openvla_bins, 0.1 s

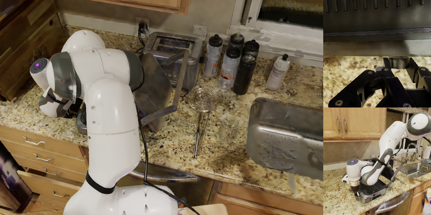R -380 23 1292, 13 49 86, -25 86 -45, 31. Camera 1046, 0 -64 -77

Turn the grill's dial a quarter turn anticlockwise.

128 128 128 114 124 127 0
